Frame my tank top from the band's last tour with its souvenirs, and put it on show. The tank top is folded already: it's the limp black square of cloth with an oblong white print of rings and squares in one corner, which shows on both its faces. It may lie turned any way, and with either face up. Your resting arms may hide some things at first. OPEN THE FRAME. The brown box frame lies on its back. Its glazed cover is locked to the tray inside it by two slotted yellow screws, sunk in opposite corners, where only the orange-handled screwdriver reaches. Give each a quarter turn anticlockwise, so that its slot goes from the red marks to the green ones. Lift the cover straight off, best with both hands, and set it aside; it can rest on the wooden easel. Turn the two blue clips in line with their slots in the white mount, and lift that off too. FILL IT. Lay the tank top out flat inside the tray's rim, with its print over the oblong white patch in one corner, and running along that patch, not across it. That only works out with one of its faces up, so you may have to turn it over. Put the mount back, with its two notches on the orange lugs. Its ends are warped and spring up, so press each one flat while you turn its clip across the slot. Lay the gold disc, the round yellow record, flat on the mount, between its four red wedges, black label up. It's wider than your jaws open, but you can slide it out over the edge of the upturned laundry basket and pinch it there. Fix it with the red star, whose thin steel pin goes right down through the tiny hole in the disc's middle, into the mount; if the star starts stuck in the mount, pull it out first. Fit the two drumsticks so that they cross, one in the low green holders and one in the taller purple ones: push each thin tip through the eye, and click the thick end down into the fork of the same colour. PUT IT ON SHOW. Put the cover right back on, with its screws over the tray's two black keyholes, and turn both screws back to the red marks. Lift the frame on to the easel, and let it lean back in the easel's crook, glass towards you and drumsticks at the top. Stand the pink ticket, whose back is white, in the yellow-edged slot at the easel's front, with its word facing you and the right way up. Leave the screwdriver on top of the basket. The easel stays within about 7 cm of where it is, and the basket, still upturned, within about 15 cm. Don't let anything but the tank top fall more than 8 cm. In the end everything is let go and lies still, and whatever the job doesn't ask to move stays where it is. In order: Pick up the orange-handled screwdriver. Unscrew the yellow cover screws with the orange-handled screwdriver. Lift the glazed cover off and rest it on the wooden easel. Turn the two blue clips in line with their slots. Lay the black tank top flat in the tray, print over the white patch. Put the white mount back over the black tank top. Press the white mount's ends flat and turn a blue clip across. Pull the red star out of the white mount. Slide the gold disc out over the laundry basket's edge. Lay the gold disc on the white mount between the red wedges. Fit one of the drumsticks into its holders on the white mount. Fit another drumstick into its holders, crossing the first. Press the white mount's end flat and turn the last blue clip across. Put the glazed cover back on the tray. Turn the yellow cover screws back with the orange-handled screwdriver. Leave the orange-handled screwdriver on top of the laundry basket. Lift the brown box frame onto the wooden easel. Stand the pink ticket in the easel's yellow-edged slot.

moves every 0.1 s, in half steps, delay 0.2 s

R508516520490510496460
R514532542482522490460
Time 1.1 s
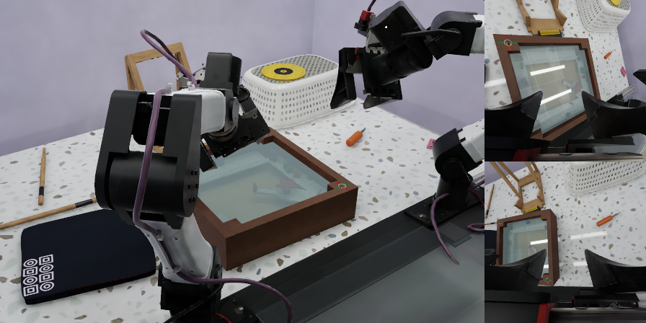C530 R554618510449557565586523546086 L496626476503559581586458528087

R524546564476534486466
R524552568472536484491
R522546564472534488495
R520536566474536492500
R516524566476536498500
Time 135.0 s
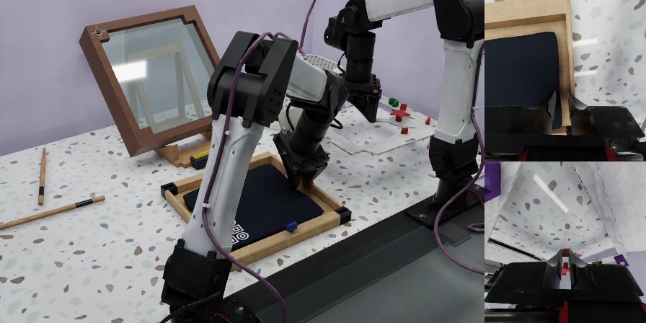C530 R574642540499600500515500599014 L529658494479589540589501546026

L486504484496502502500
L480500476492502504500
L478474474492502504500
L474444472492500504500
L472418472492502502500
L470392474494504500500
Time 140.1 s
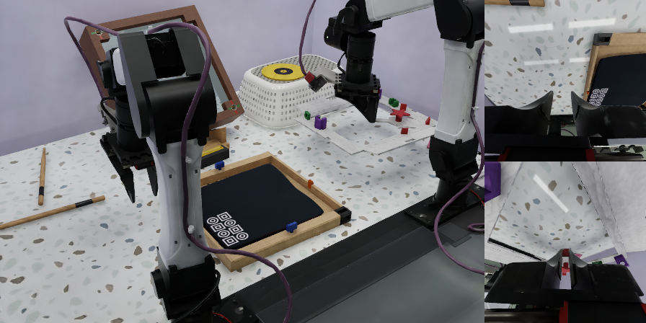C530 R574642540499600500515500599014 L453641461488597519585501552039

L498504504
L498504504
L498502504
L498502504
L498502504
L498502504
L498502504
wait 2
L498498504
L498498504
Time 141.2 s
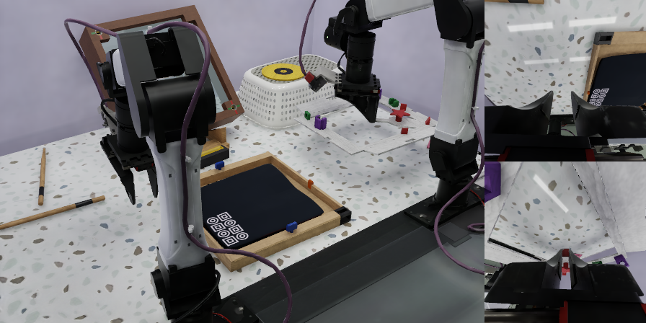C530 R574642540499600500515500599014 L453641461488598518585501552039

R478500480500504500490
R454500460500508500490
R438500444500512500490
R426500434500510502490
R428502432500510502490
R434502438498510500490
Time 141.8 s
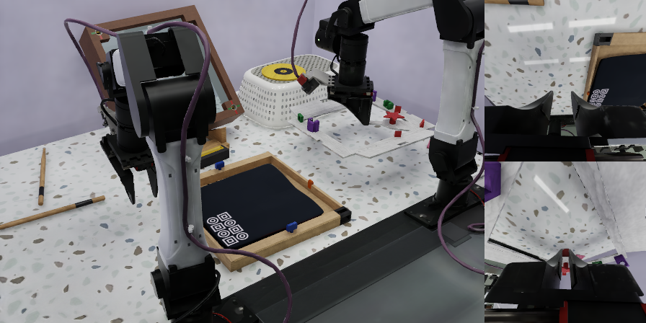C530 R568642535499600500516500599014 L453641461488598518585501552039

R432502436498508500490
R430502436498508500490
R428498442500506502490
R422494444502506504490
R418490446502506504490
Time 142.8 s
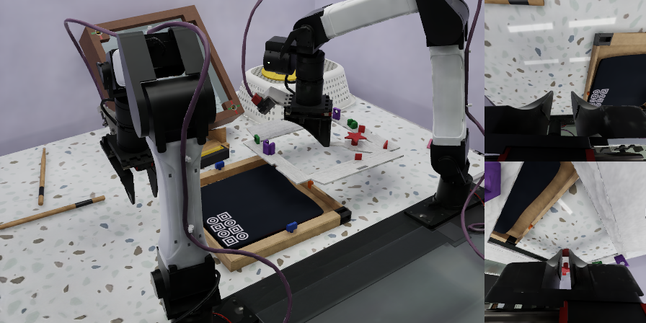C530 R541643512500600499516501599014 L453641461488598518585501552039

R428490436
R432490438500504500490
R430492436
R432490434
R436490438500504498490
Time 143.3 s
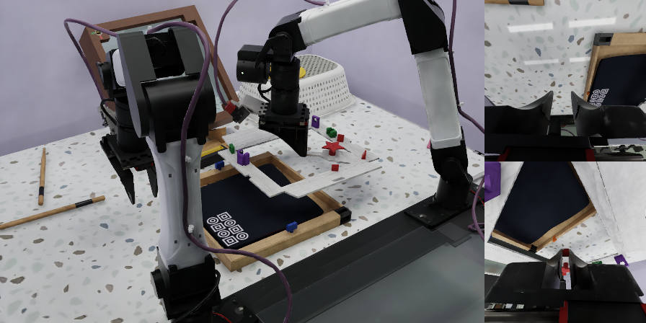C530 R528643501500600499515501599014 L453641461488598518585501552039

R434490440500502500490
R430492442500502504490
R426492442500500506490
R444492454
R452502458
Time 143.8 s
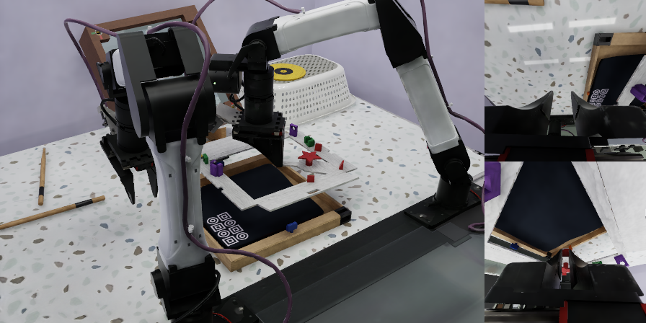C530 R514644491499600500515501599014 L453641461488598518585501552039

R462510464500500504490
R460514468
R460514468500498506490
R466504474500498508490
R476506480500500506490
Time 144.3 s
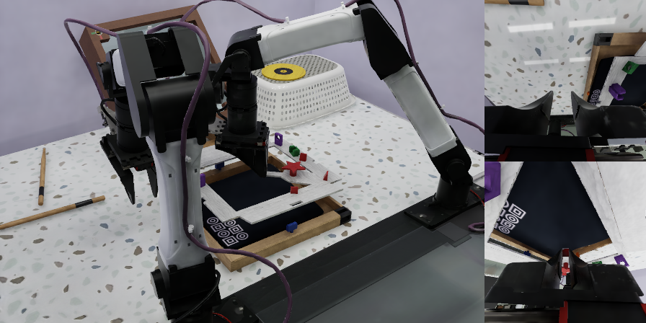C530 R507647486499600500514501599014 L453641461488598518585501552039

R482506484500500506490
R484510486
R488516486
R492520486500500502490
R496524484
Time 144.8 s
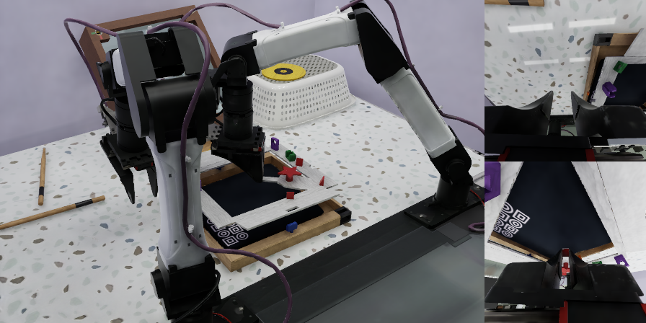C530 R506648485498600500514501599014 L453641461488598518585501552039

R494518484
R494516484
R494512486
R494510486
R494508486
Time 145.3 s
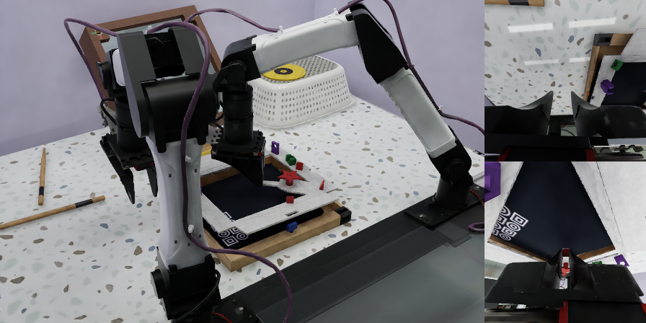C530 R507650485499600500515501599014 L453641461488598518585501552039

R494508486
R494506488
R496504492
R498504496
hold
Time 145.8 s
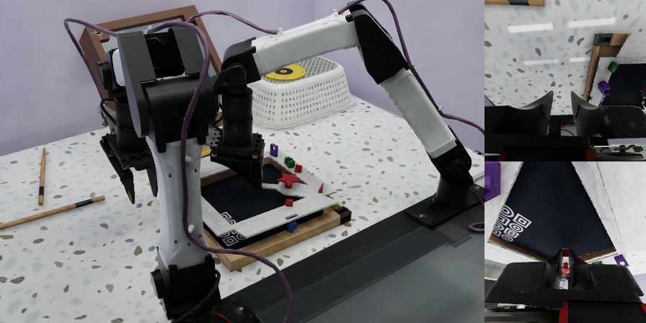C530 R506651483498600500514501599014 L453641461488598518585501552039

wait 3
R504504500
R506508498
R506508496
R502504496
R496500496
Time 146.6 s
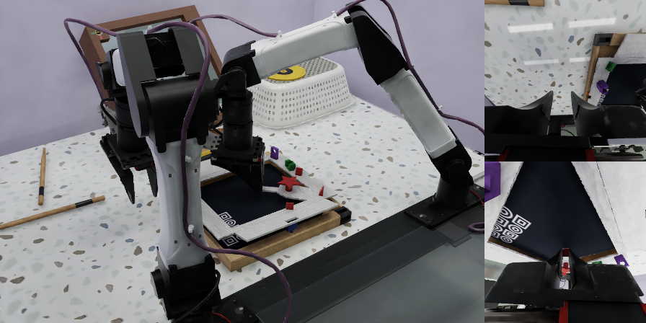C530 R507653483499600499514501599014 L453641461488598518585501552039

R496500498
R496498500
R496498500
R496496500
R496496502
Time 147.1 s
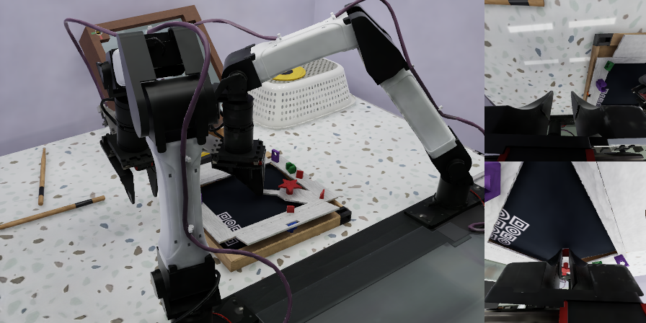C530 R507654483499600500515500599014 L453641461488598518585501552039

R494496502
R494496504
R494496504
R492496506
R492496506
R492496508
R490496508
R490494508
R488492510
R488490510
R490492508
R492492504
R492492504498498504490
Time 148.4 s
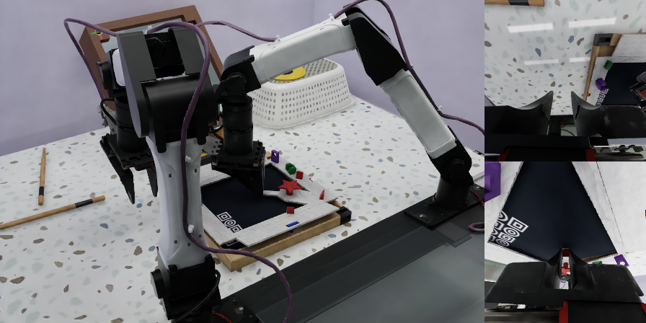C530 R507655483499600500514500599014 L453641461488598518585501552039

R492494504
R492496504
R492498504
R492498506
R494500508
R496502506
R496502504
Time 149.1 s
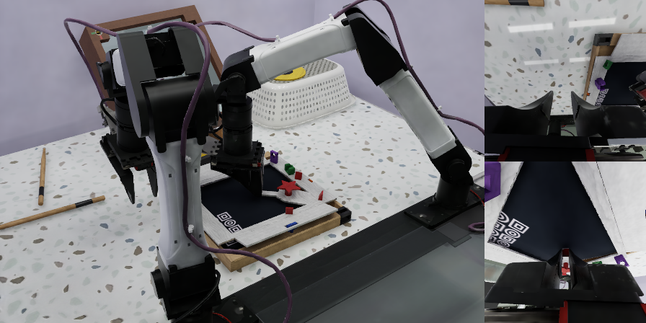C530 R506655483499600500514500599014 L453641461488598518585501552039

R498502506
R498504506500502502490
R498506506
R498506506500498502490
R498504506
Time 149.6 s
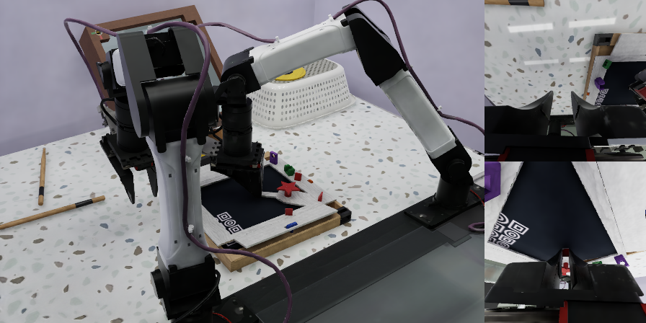C530 R506656483498600500514500599014 L453641461488598518585501552039

R498506504
R498506504
R496506504
R496504504
R496504504
R496504504
R496504504
R496504504
R496504504
R496504504
R496504502
R496504502
R496504502
R496504502
R496504502500498502516
R496504502500498502516
R496504504500498502515
R498496502
R500494502
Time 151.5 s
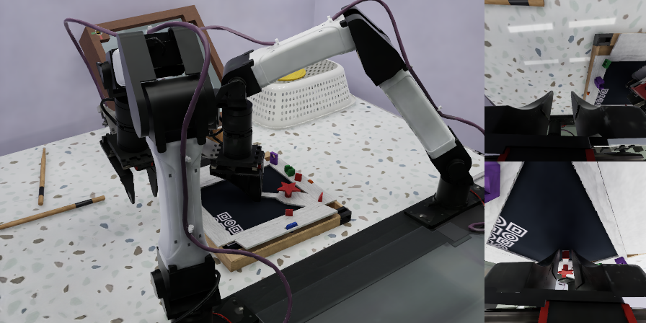C530 R506657483497600500513500599029 L453641461488598518585501552039

R502494502
R502494502
R508494502500502496500
R514494500500502494500
R514476500500502494500
R514458500500502494500
R500442498498496500500
R484432498494488508500
R476446512490478516491 L502500498500506500500
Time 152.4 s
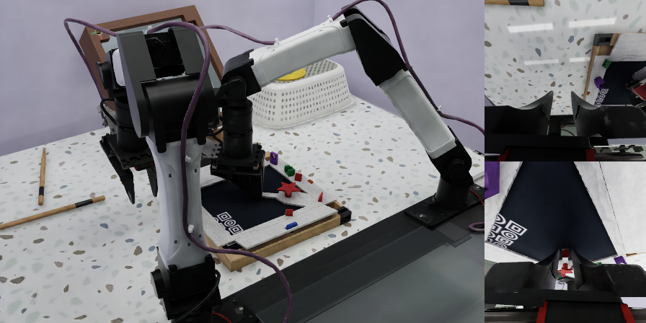C530 R506655483499600500513500599029 L453641461488598518585501552039

R474460528486470518491 L502500498500512500500
R472470542484464522493 L512502474498526500480
R460470548484462530500 L522504454496538500480
R450468544486458536500 L532506432494548498486
R444466538488456540500 L540506418492554498500
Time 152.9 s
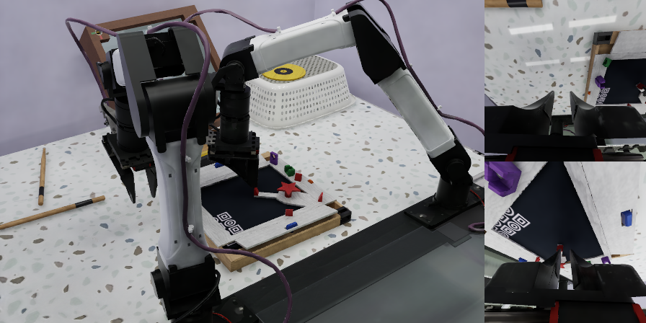C530 R503652488494600493500507600020 L453641460488598519588501548027

R444464536490454544500 L542508416490556496500
R444464536490454546500 L544512412488556496500
R444462538494456546500 L546516414488556494500
R448460538496456546500 L550518416486556494500
R450458536498456548500 L556518428488552494500
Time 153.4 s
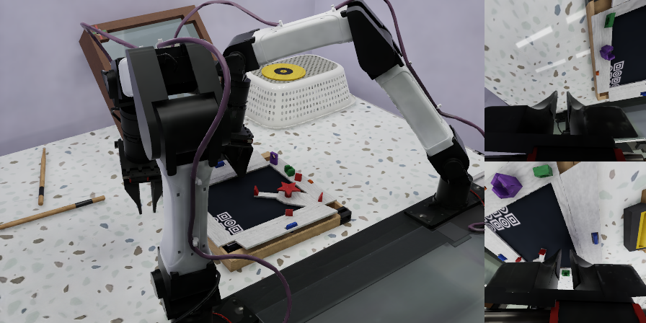C530 R496652498480596483476512596020 L457640448492598520597503522020

R452458534500456548500 L562518438490548496500
R460458534500462544500 L578520462490548496500
R464458534502468542500 L592520480488550496500
R472456522502478534500 L572518488488538496500
R472458518504486528500 L570522492488534496500
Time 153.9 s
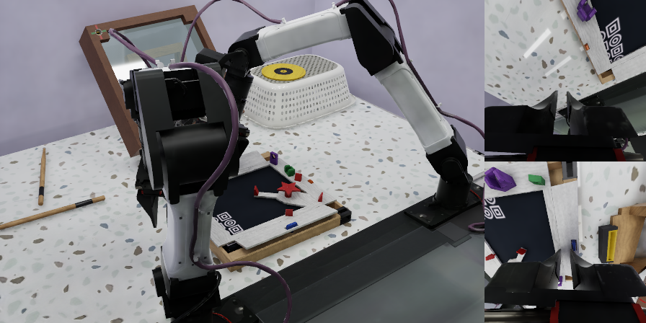C530 R491652506466590474452508588020 L468641441499598520599504488020

R472458516506492524500 L572524494486532498500
R472460514506496522500 L568524494486530498500
R474460514506498520500 L574522502488532500500
R474460514506498520500 L572516510492530500500
R476462514506500520500 L562510512496526500500
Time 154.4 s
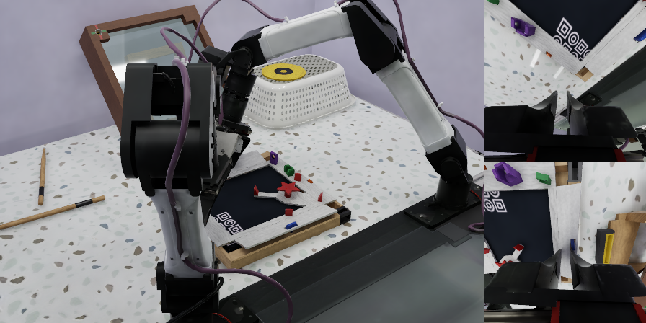C530 R490652507464589471447506585019 L482643442504599514593502464020

R480466510504500516500 L570508520498530500500
R494482502502500506500 L574506522498532502500
R508502490 L564506520498528502500
R514516486496500490500 L572508520496532502500
R514518486496500490500 L570508518496532504500
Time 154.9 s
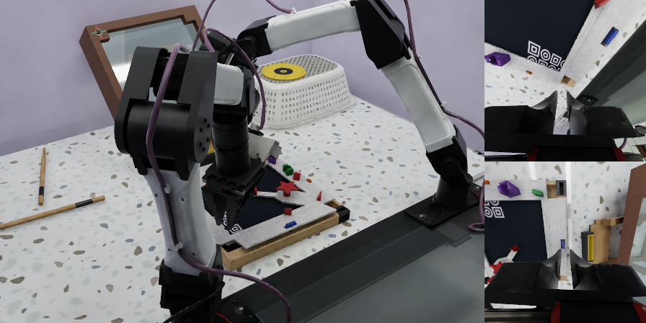C530 R485645510453585475447496585019 L494645445506599511584501445020

R514516490496500490500 L560506516496528504500
R514516490496500490500 L566510514496532504500
R512516492496500492500 L558508512498530504500
R508514494496500494500 L558508512498532504500
R504512494 L554508510498530504500
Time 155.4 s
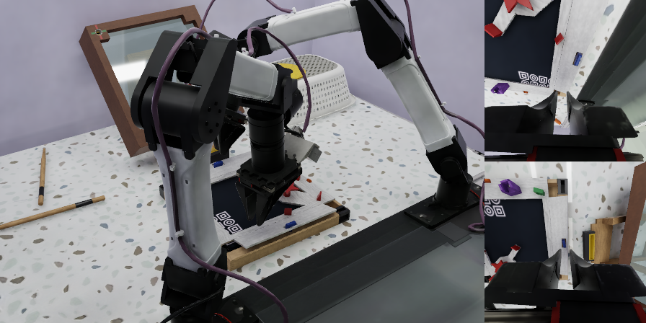C530 R486646510455586474447498585019 L508646449506600507571501429020

R502512496 L542508508498524504500
R500510496 L532506508498520504500
R498510496 L526506504498516502500
R498508496 L522506502498514502500
R498504496 L520506500498514504500
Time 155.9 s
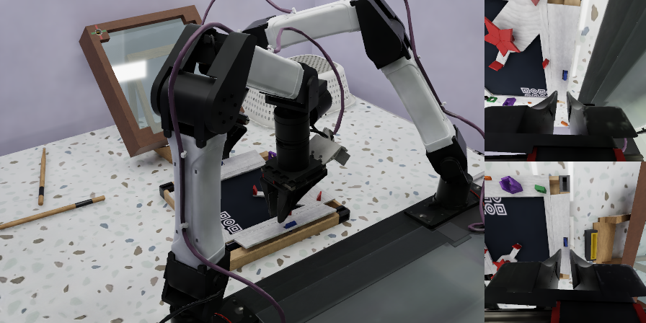C530 R487646510456586474447499585019 L516646451507600506561501421020

L520506500498514504500
R498496498 L520506500498512504500
R498496498 L516506498496512504500
L510506496496508504500
L504506494496508504500
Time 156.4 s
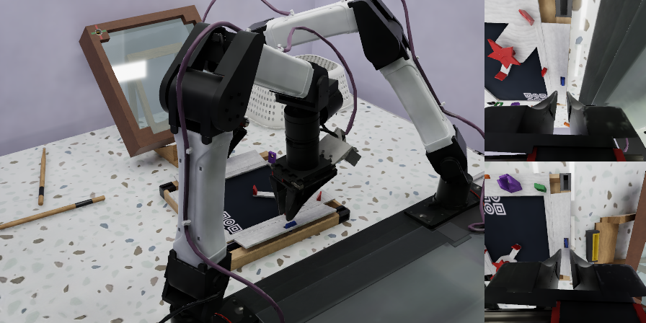C530 R487647509457586473447500585019 L520646453507600506556501417020

L500506490496506504500
L500506490496506504500
L500506490496506504500
L500506490496506504500
L498504492496504504500
L496504492
L496502496
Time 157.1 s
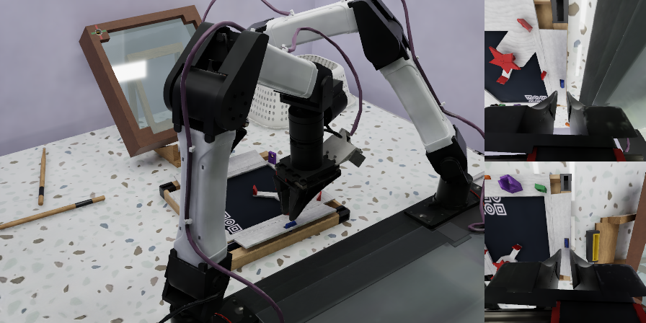C530 R487647509457586473447500585019 L521647453506600505554501416020

hold
hold
hold
hold
hold
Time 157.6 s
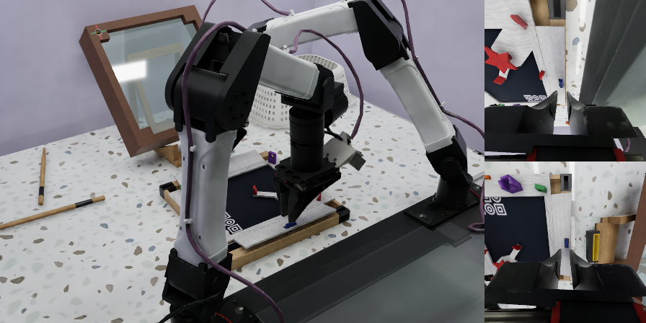C530 R487647509457586473447500585019 L521647452505600504553501415020

R492514502 L500516504502500498500
R486530504502500504500 L500534508504500496500
R484540504 L500544508
R488550504 L498550504
R494552502 L494550500500498500500
R498552502500500498500 L492544498498498500500
R498540502 L492534496
R498532502 L492524496
